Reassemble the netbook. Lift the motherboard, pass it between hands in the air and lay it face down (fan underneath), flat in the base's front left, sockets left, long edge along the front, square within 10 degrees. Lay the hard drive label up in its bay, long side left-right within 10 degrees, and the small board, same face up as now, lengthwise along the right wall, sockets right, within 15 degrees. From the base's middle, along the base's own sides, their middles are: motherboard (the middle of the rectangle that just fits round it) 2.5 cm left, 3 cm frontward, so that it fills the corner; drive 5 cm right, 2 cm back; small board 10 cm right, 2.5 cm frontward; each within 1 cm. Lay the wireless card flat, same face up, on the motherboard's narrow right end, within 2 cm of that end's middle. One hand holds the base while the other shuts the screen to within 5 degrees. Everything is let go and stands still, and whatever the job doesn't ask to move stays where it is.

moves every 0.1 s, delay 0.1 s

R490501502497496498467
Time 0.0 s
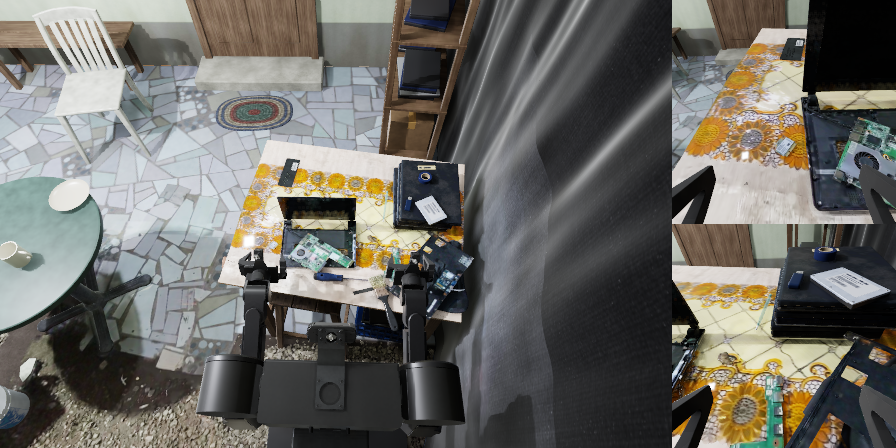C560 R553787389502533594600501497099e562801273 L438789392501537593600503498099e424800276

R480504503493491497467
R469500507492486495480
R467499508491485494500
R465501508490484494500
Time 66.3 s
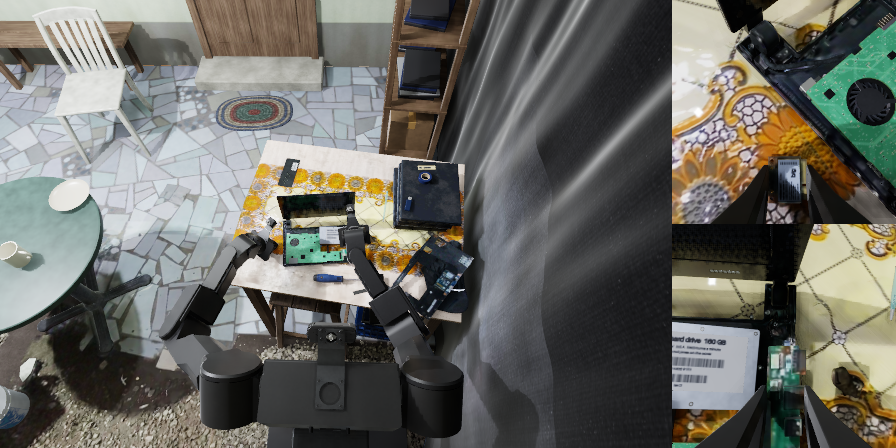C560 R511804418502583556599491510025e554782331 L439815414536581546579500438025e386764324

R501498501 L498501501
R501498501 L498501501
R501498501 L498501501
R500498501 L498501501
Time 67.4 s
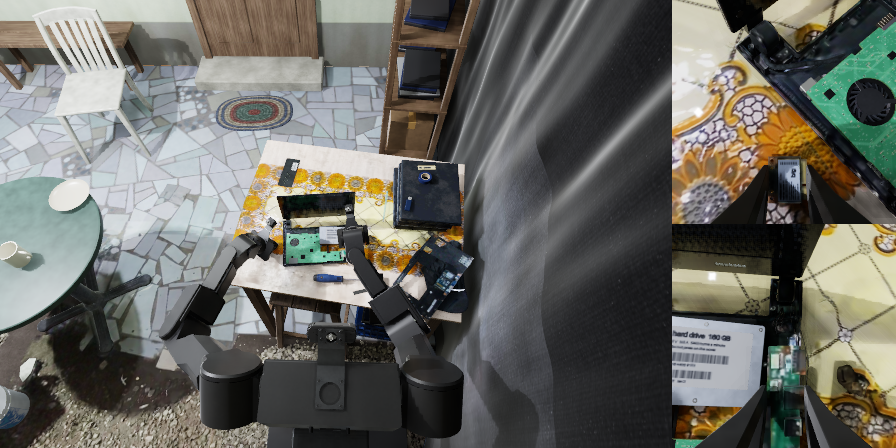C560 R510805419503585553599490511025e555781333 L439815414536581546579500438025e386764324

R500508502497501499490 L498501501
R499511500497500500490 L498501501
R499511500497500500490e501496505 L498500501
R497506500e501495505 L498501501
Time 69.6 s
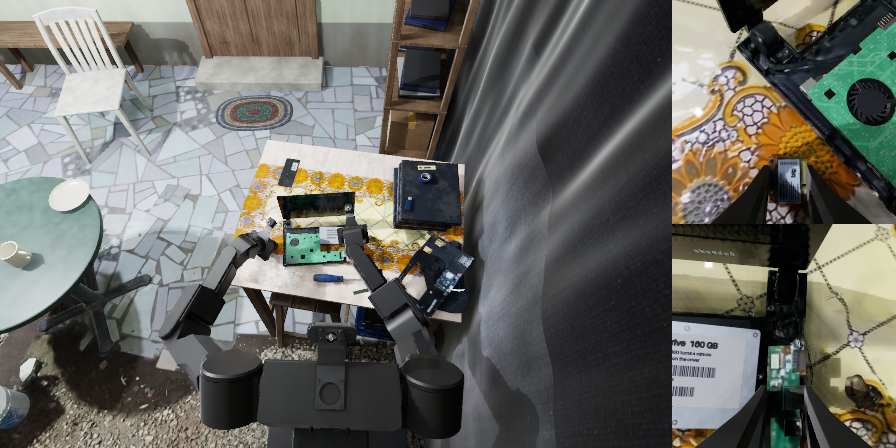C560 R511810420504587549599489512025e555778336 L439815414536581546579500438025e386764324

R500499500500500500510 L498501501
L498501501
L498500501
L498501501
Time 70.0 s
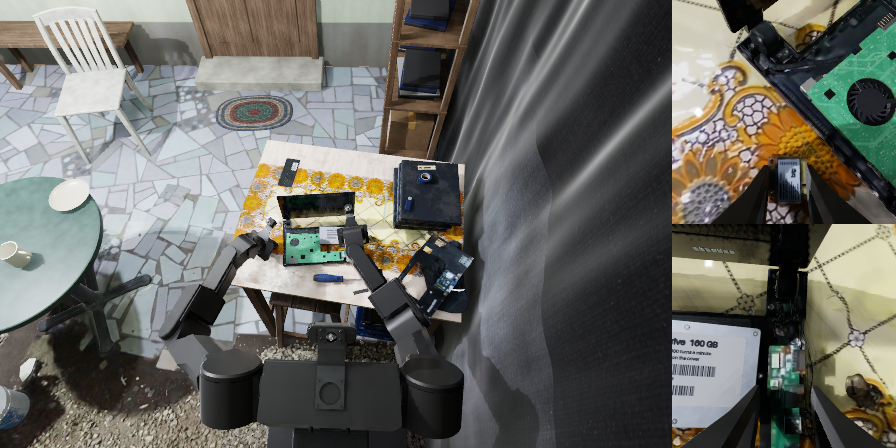C560 R511810420503588548599490512034e555778336 L439815414536581546579500438025e386764324

L498500501
L498501501
L498501501
L498501501
L498501501
L498501501
L498501501
L498501501
R500490500 L498489501
R500481499 L498478500
R503477501507497504500 L510472498501506500500
R509474505513495507500 L524469497503512500500
R515479502513496508500 L531471496503514499500
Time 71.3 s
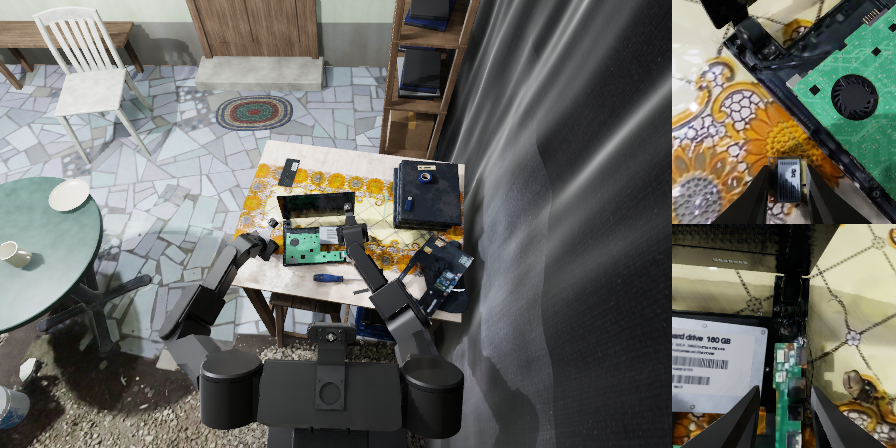C560 R510805420500586552599492514034e557779335 L441814411537583542577498436025e386764324

R516488498512496507500 L537471497504516499500
R510489498510496506500 L537473498505515498500
R509484504510494506500 L542476497504516498500
R508479509510491507500 L544479496503517498500
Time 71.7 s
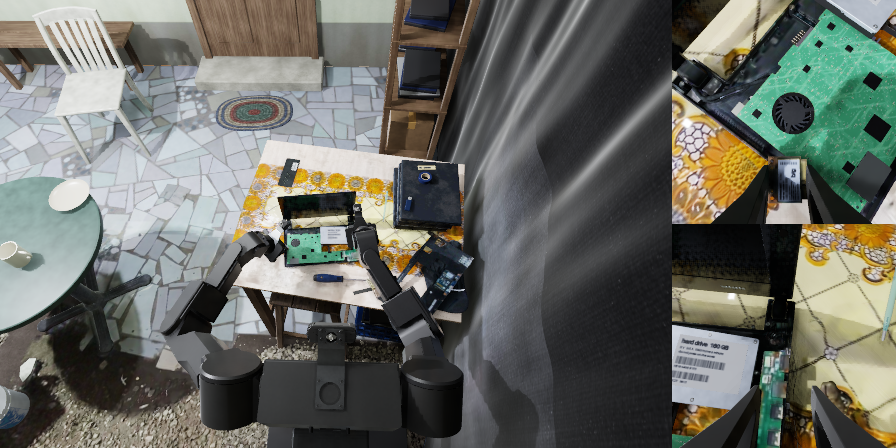C560 R514800421488576564598498520034e565781329 L451810408543583535564499423025e387762327

R511481509508493505500 L540478498504515498500
R511480514507492503466 L539479499503514498500
R505476519507488504466 L540481498503516499500
R508475521507491502481 L537481500503514498500
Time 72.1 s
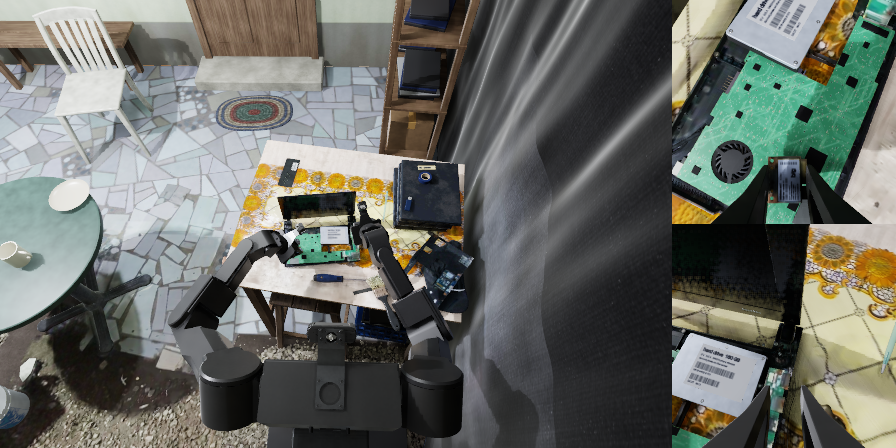C560 R514793423472567568593503536010e571780329 L465807404550583525547499412025e392762332

R514475524506492502500 L536483502503514498500
R510479522505489503500 L535487501502515499500e522497521
R512483522505492501500 L532487503502513499500e522497520
R513482522505493502500 L534486503502512499500
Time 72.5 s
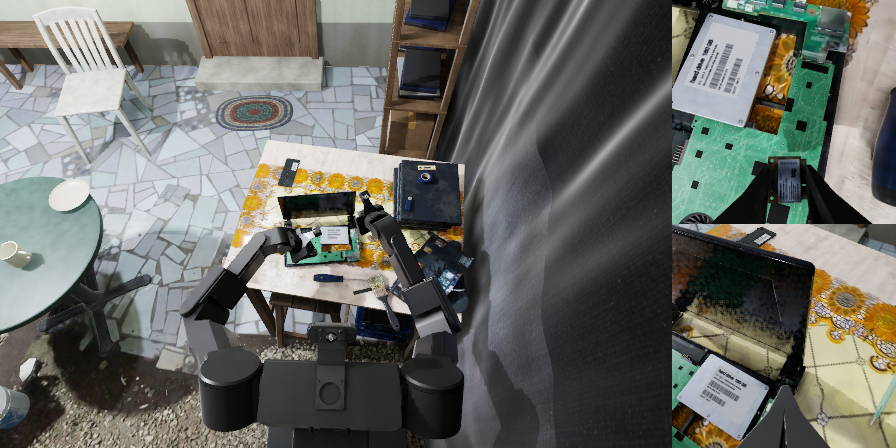C560 R515784430458560568586502552000e576773333 L478805401555582515529498404025e399762339

R509484518504492503500 L527487504503511500500
R511486518503494501500 L524488505503510500500
R511487517503496501500 L522488504502509499500
R509492512 L514489505502505499500
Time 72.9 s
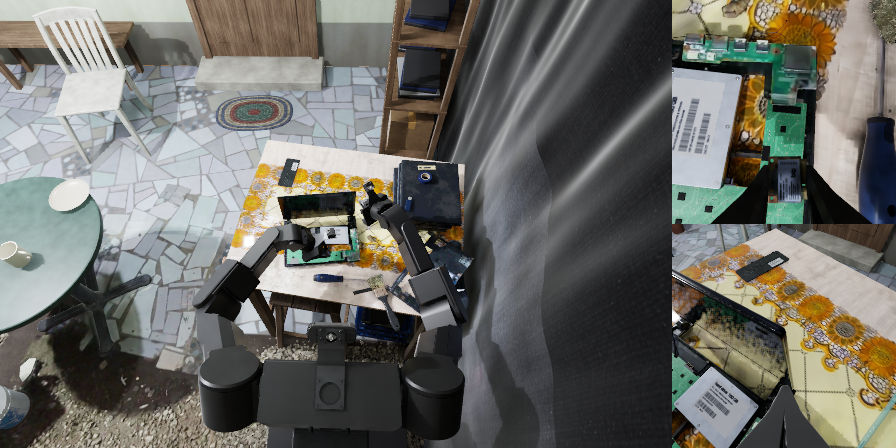C560 R516778436447554566578501562000e579767338 L488805400557582507514498401025e406761344

R508495509501498501500 L509492506502503499500
R506494508501496501500 L507496505503503499500
R509492511501498500500 L507497505503503500500
R508491510502499500500 L509495504502503499500
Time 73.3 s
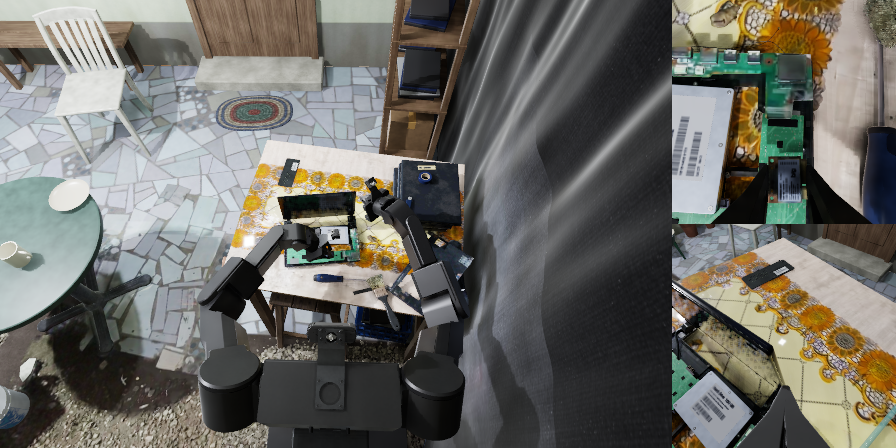C560 R516776438443552564575501566000e580764340 L491807400557582505511498401025e409761346

R506493508502498501500 L508494504502503499500
R505495507501498501500 L508494505502503499500
R507494508501498500500 L507494506503503499500
R505495506 L506492506503502499500
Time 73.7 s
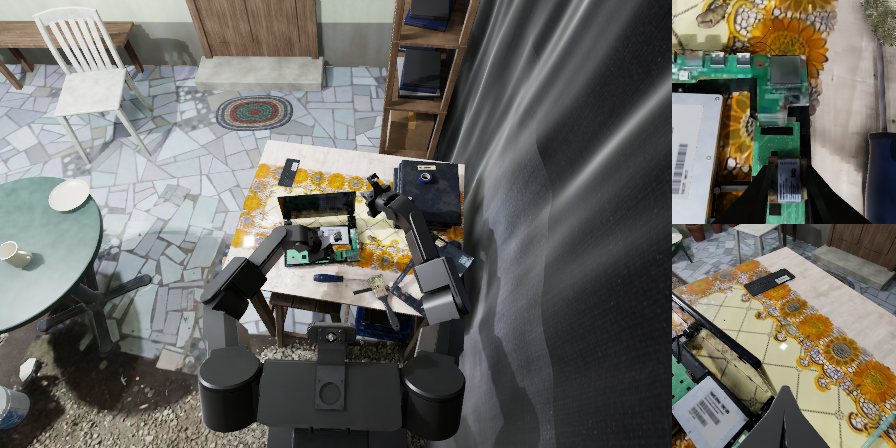C560 R517773440440550563572500569000e581761342 L493809399557582503508498400025e411761347

R505498505 L504489505
R504500503 L504488505
R503500502 L504488505
R503499502 L504488505
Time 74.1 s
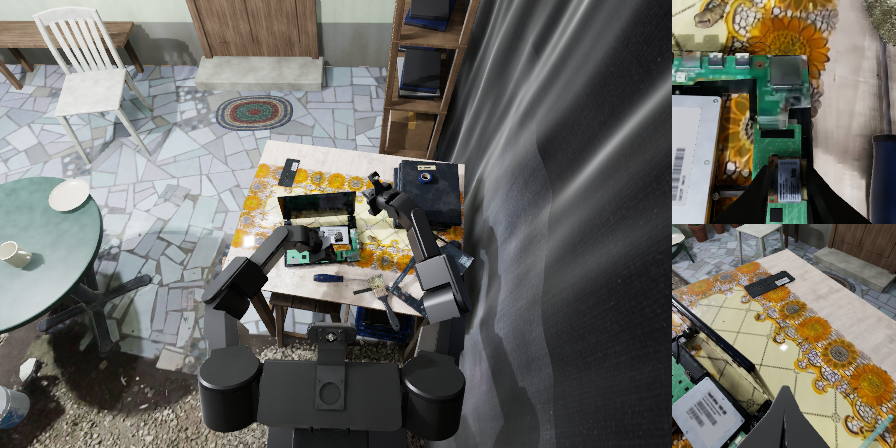C560 R518772441439550562572500570000e581760343 L493810399557582503508498400025e412761347

R503499502 L504488505
R503498502 L503489504
R503499501 L503493502
R501500500 L502496500
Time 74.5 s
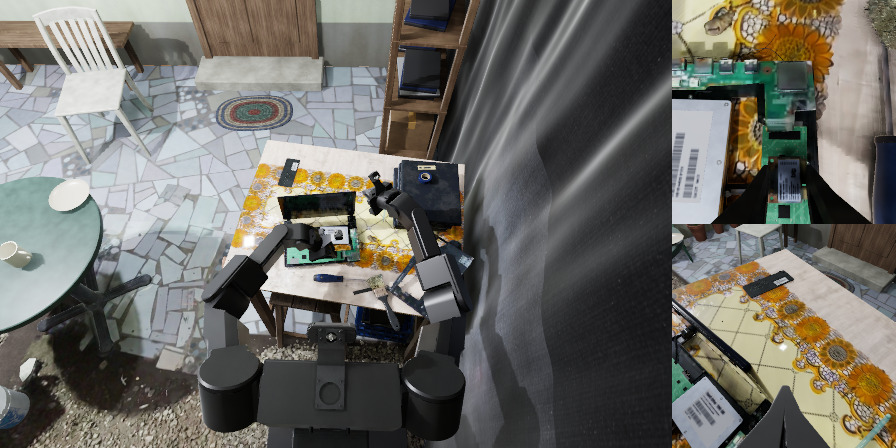C560 R518772441440550563572500570000e581760343 L493808401557582504507499400025e412760348

L502497500
L502497500
L501498500
hold
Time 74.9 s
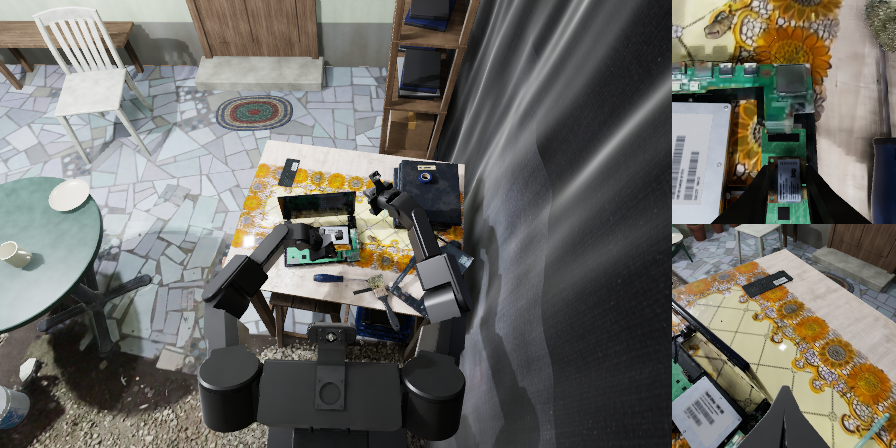C560 R518772441440550563572499569000e581760343 L494808401558582504507500400025e412760348

hold
hold
L502503502
L504506502
L504508502
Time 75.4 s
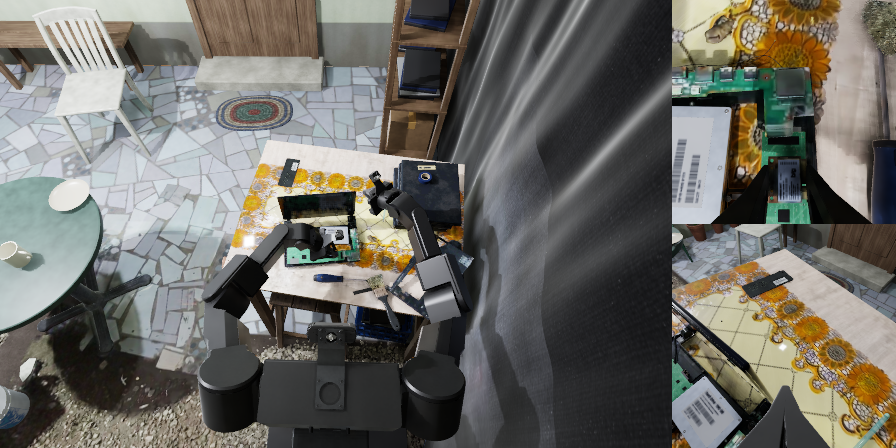C560 R518772441440550563572499569000e581760343 L495807401558581504506501400025e412760348

L501510502
L498512502
L497513501
L498512500
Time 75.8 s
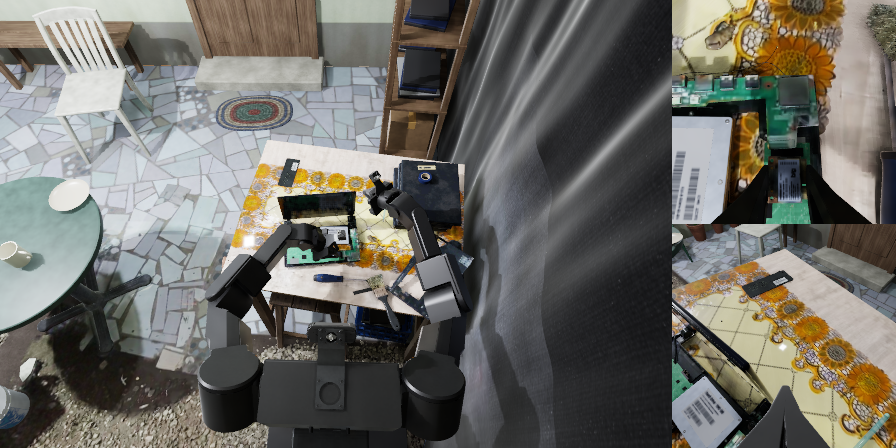C560 R518772441440550563572499569000e581760343 L496809401559581505506501400025e414760348

L497510499
L497508499
L497507498
L497508498
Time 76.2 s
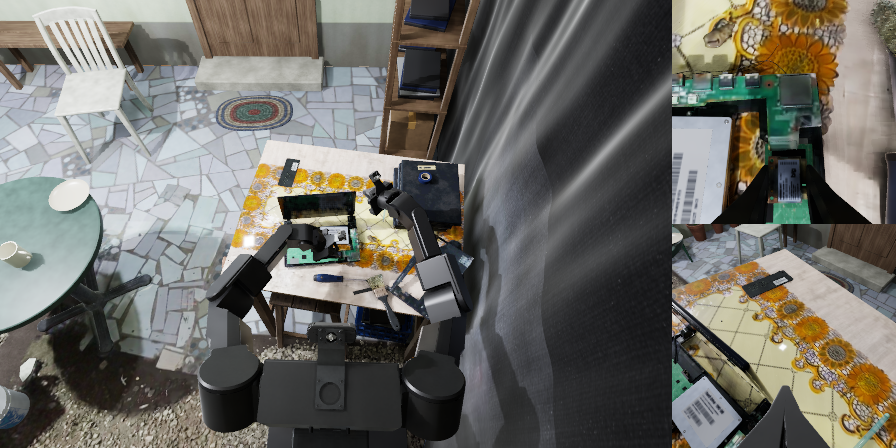C560 R518772441440550563572499569000e581760343 L497810402559581505506501400025e414761349

L497507499
L497507499
L498506498
L499504498
L500503498
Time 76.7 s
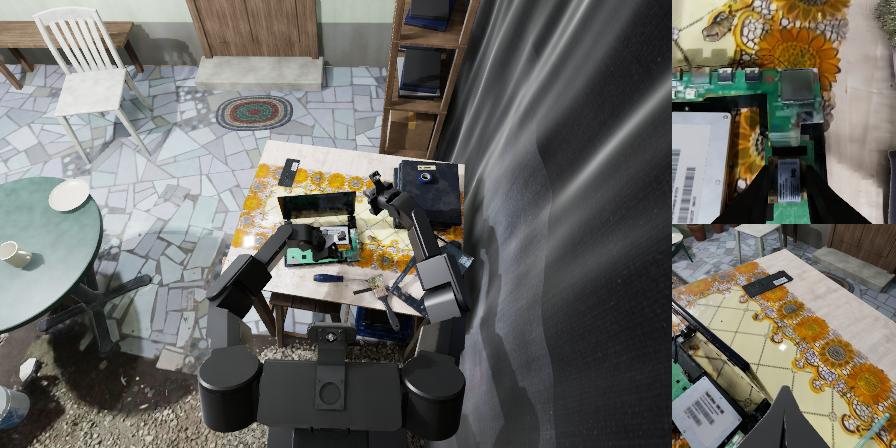C560 R518772441440550563572499569000e581760343 L496811402558581504507501400025e415761349

L500503499
L499502499
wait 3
L500500500500500500516
L500500500500500500515
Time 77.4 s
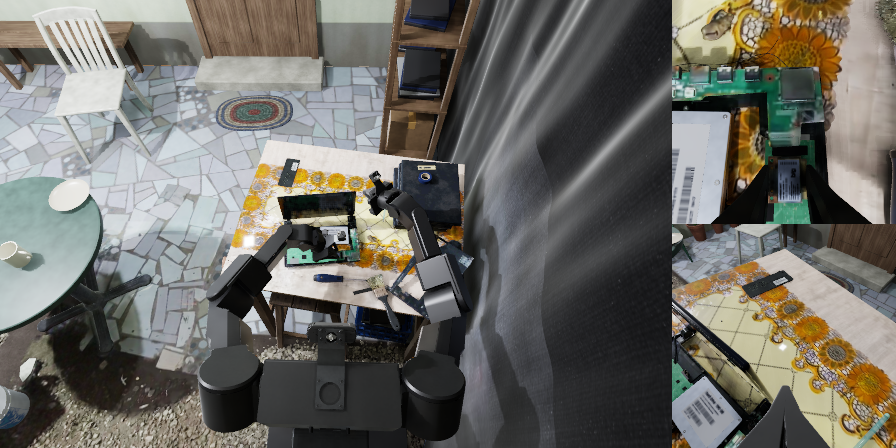C560 R518772441440550563572499569000e581760343 L496811402558581504507501400027e415761349

L500500500500500500511
hold
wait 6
R491493508501496501500 L498489500501500501500
R483486516502491502500 L497479499501500502500
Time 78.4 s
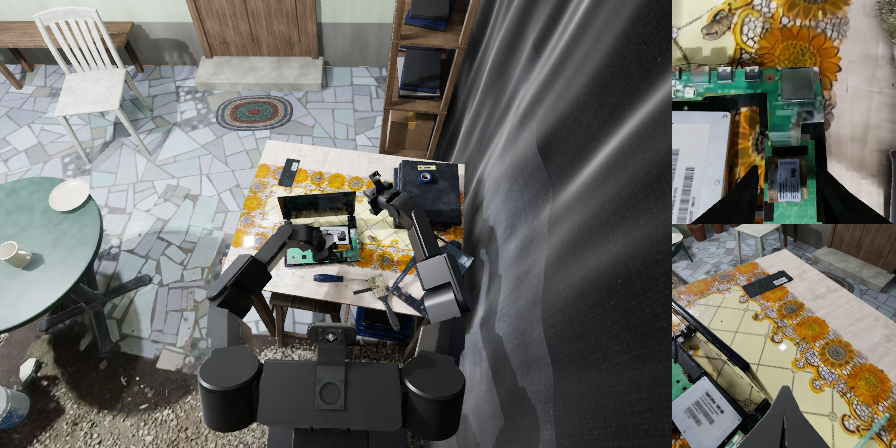C560 R518772441439549562571499571000e581758344 L496811402557582504507500400039e414760348

R479490524501490502500 L491479497507498505500
R473497524500489502500 L480486498513496509500
R475515520497490499500 L471490494515496512500
R481525518496493498500 L473496487514496512500
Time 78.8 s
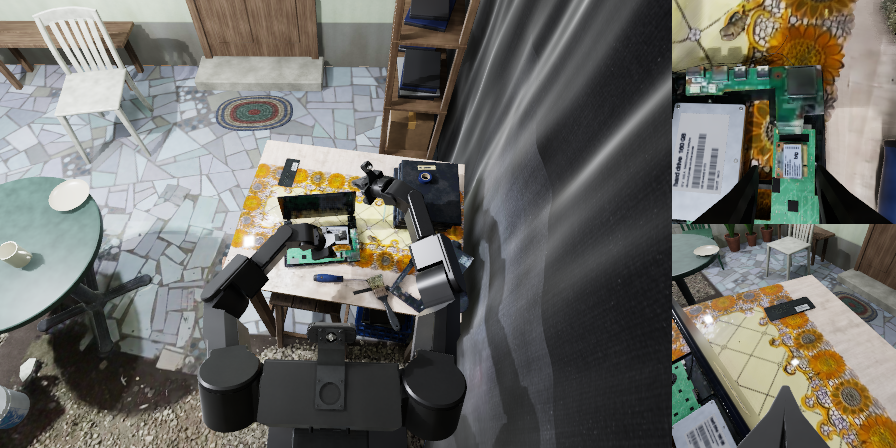C560 R508767448427543552557498582000e574747353 L492805402548586516510513401039e410760347

R493519512496498498500 L477496484514497511500
R503512507496502498500 L478494485514497511500
R505505502 L475497487514496512500
R505504501 L476501486513496513500
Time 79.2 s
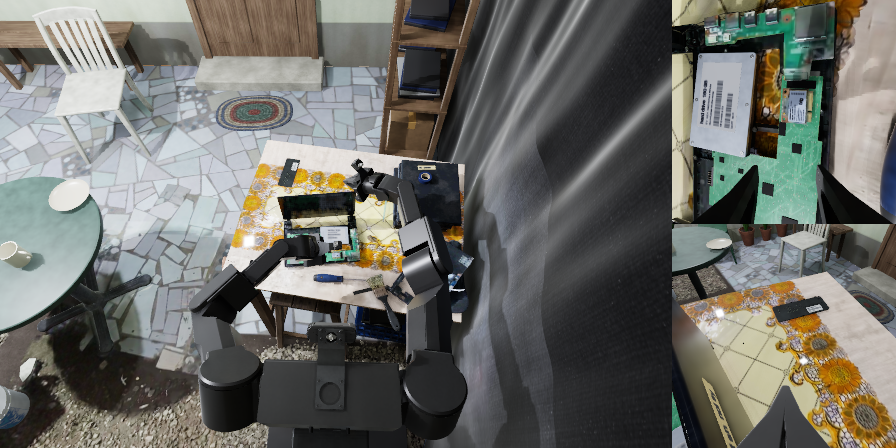C560 R502771452424545547552499585000e564737360 L482803400531588537513535407039e403763341

R503503500 L476508484512497513461
R503502500 L478509485512497511461
R503502500 L484507487506498507475
R503501500 L486507488505498506500
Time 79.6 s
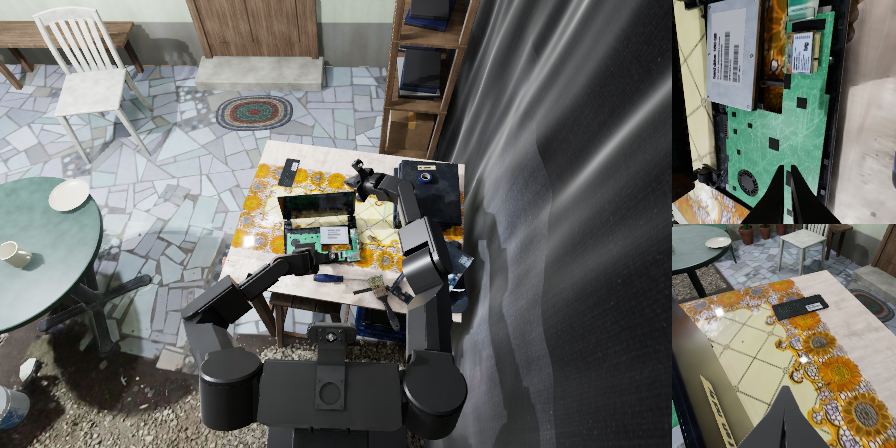C560 R503772452424546547552499585000e565737360 L474805397514583554510553416002e398765335

R502501500 L486505493507497507500
L484508489506498507500
L485509489504499506500
L489505492502499503500
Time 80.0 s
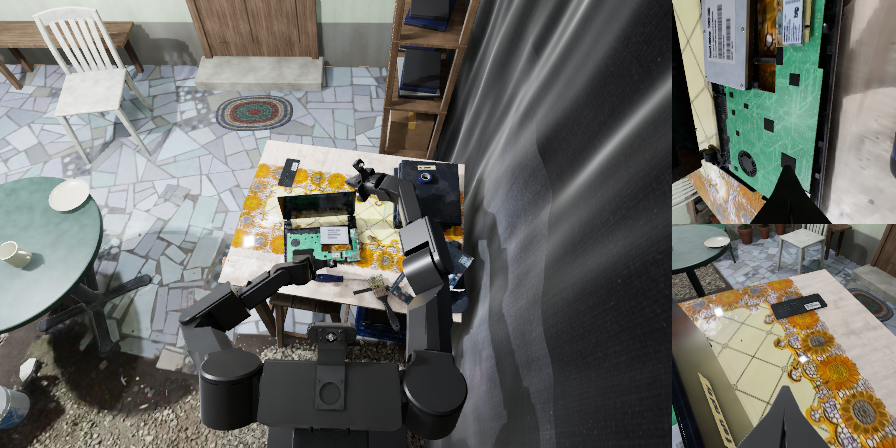C560 R503772452425546547553499585000e565737360 L470806396505578562508562422000e397767333

L490503495502498503500
L489504495503498504500
L489506493503498504500
L487507491503498505500
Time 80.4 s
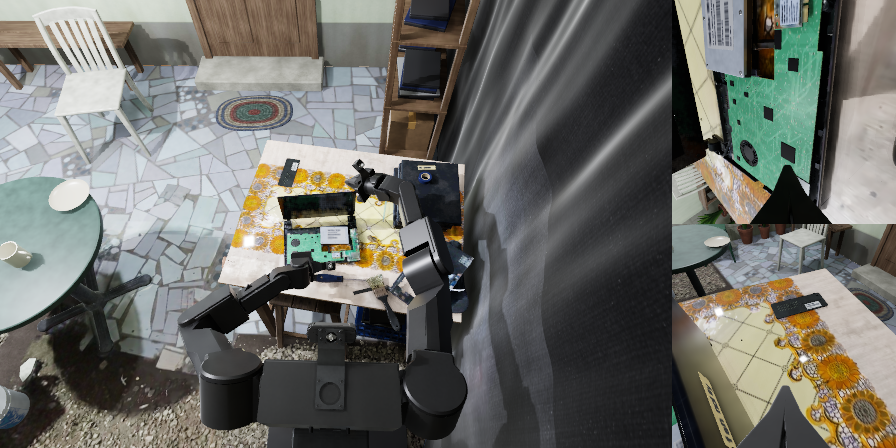C560 R503772452425546547553500585000e565737360 L468806395501575566507566425000e396767331

L489506493503499504500
L492504494
L494503495
L494502496
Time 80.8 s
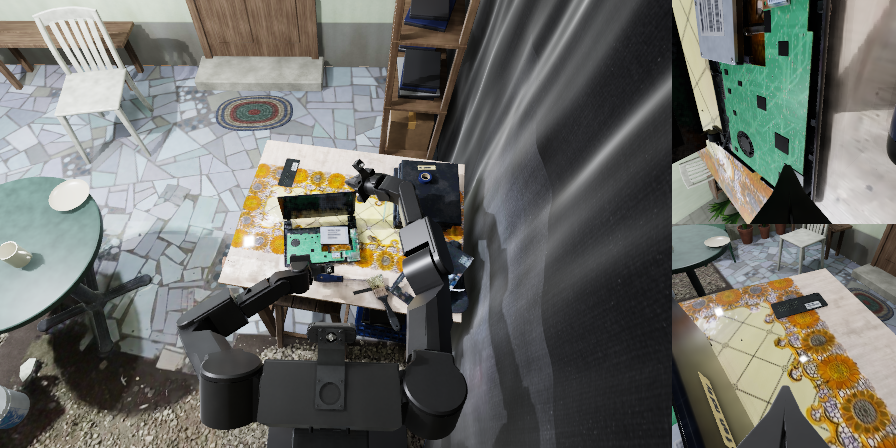C560 R503772452425546547553500585000e565737360 L466808394497573569505569428000e395768330

L494502496
L494503496
L495502497
L498501499
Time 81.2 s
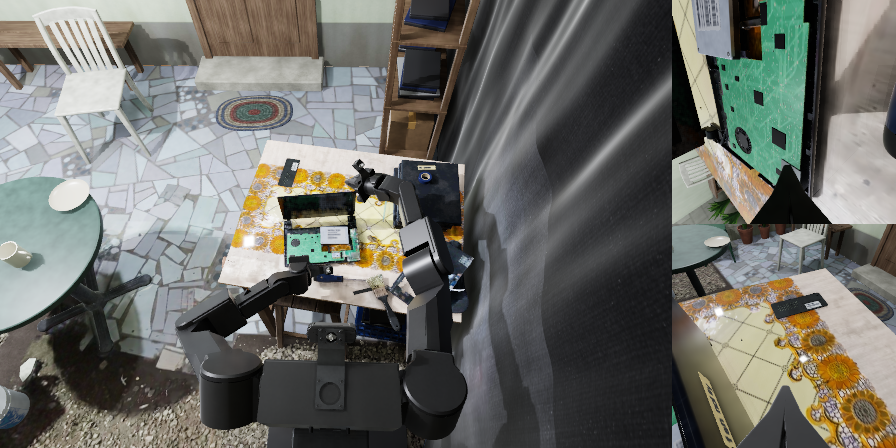C560 R503772452425546547553500585000e565737360 L465808393497573568505569427000e395768329

hold
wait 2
L500505499
L500509499500499500500
L501512497
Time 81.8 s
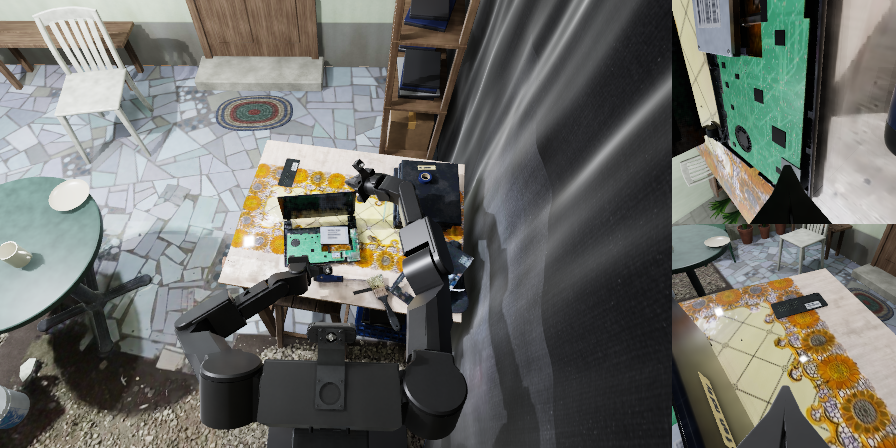C560 R503772452425546547553500585000e565737360 L465808393496572569505569428000e394768329

L501512498
L501511500
L501510500
L502510500
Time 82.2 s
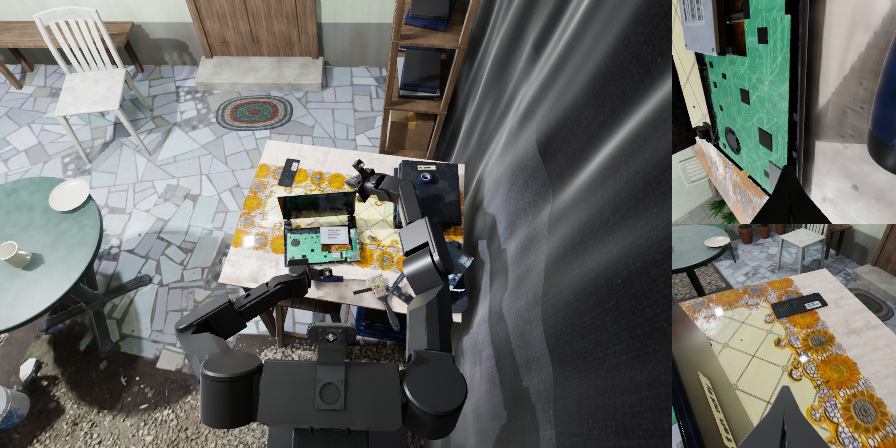C560 R503772452425546547553500585000e565737360 L465811393496572569505569428000e394769328

L502510501
L502509501
L502506500
L502506500
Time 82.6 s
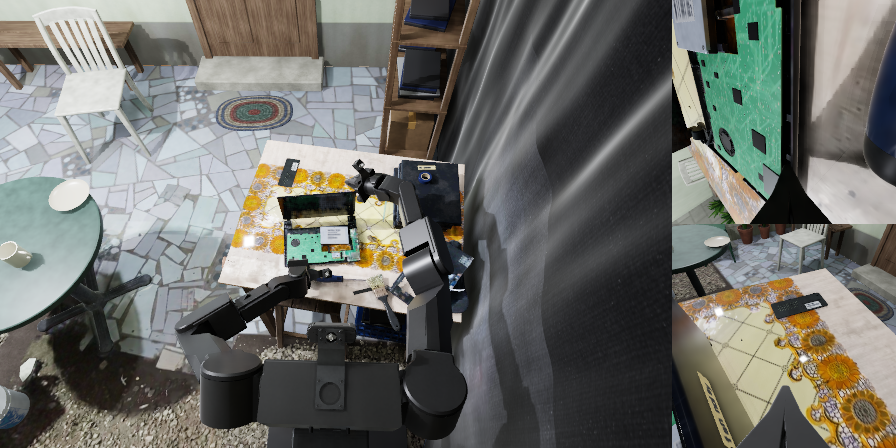C560 R503772452425546547553500585000e565737360 L464813393496572569505569428000e394769327

L503506500
L502506500
L503506500
L503505499
L503504499
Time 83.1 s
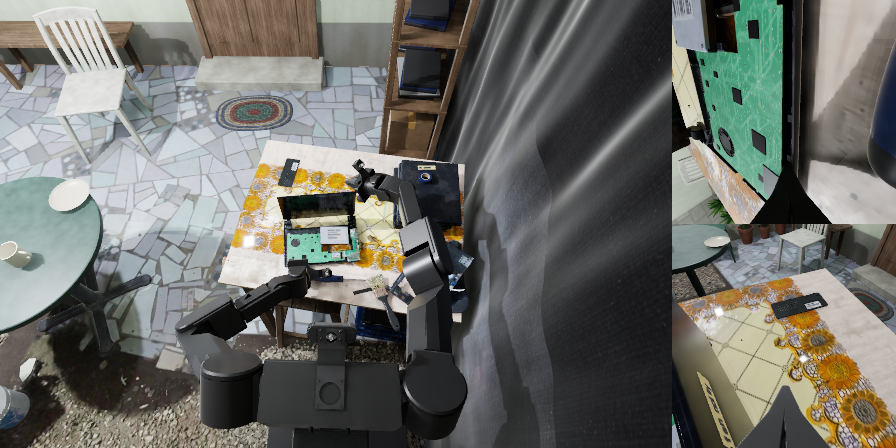C560 R503772452425546547553500585000e565737360 L464813393496572569506569428000e395770327

L503504499
L503505499
L503507499
L503506498
L502506497
L502505497
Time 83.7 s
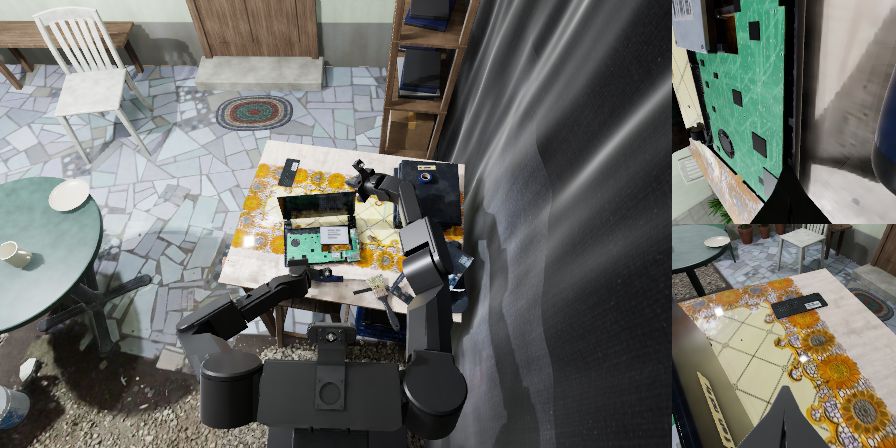C560 R503772452425546547553500585000e566739359 L464813394495572570506570429000e395770328

L502505497
L502505497
L502505497
L502505497
L502505497
R501501488 L502505497
R502501475500502499500 L502505497
R502501463501502501500 L502505497
R498497460503502501500 L502505497
R493496460503503501500 L502505497
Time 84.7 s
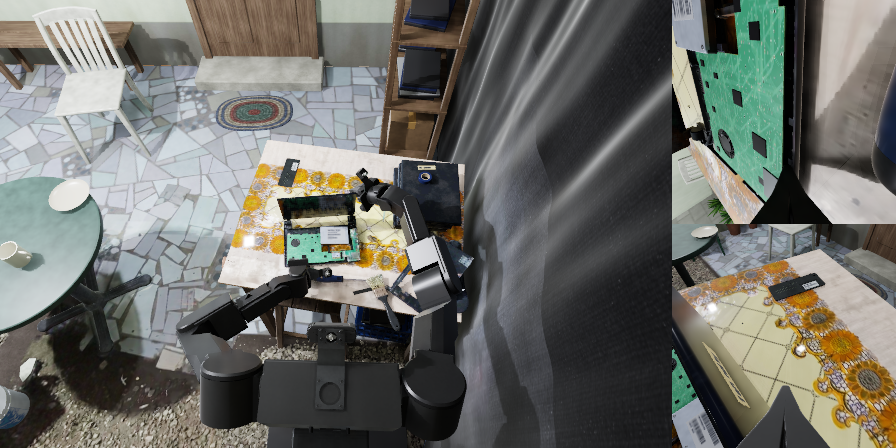C560 R508777444430550551560501580000e574752350 L464813394495572570506570429000e395770328

R492499459503503501500 L502505497
R491505459502503500500 L502505497
R491509460501503499500 L502505497
R490514462500503498500 L502505497
